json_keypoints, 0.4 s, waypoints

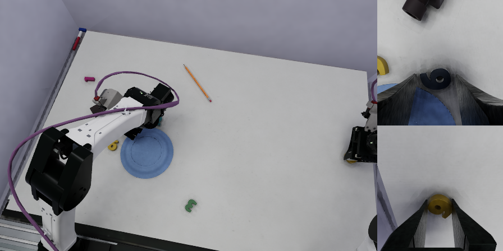R 433 -487 16, 26 0 -97, -2 100 0, 33. L 400 254 24, 18 68 -71, 97 -25 0, 50. Camera 145 1 779, 36 7 -93, 19 -98 0
{"right": {"points": [401.9, -487.2, 131.6, 433.0, -513.7, 15.6, 432.2, -460.3, 15.5]}, "left": {"points": [378.9, 172.0, 108.6, 433.8, 245.4, 23.7, 366.4, 262.6, 23.5]}}

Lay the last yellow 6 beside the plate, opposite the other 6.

{"right": {"points": [397.1, -467.8, 170.3, 427.3, -478.5, 54.2, 427.7, -458.5, 54.2]}, "left": {"points": [380.2, 173.4, 144.0, 434.6, 247.0, 58.9, 367.5, 264.1, 59.0]}}
